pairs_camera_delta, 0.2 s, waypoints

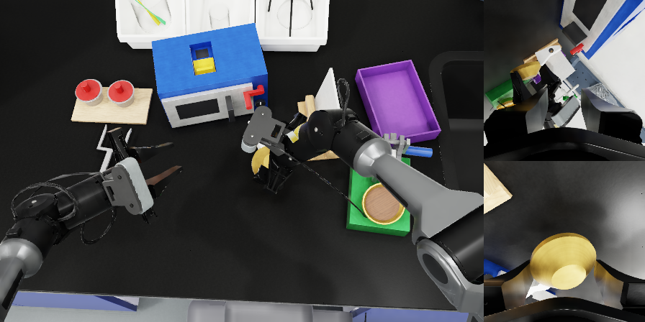R 50 1 856, -40 22 89, -39 83 -39, 75. L -123 -3 756, 75 -41 52, -30 -91 -28, 37. Camera 845, -5 -41 -91

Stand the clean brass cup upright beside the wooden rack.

R: position x=-8 y=+13 z=-33 rotation rx=-11.2 ry=-4.0 rz=+17.7 grip=-25 | L: position x=+0 y=+0 z=+0 rotation rx=-0.1 ry=+0.1 rz=-0.1 grip=-1
